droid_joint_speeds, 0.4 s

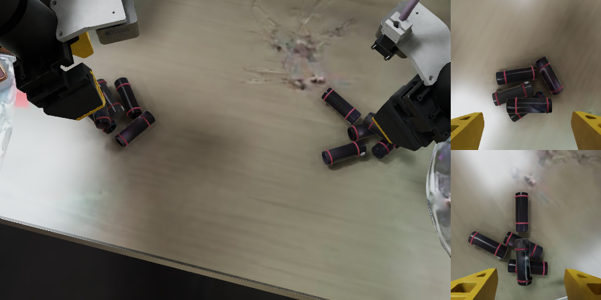R joints 15 101 72 -40 -16 -39, 371 -148 94, 26 37 -89, 84 -54 2, 50. L joints -6 96 67 -51 26 52, 324 198 91, 13 -44 -89, -88 -47 11, 67. Camera 2 0 703, 40 5 -92, 21 -98 4

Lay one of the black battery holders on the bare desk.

[-0.02, -0.03, -0.13, 0.16, -0.06, 0.00, 0.47, 0.00, 0.00, 0.00, 0.00, 0.00, 0.00, 0.30]
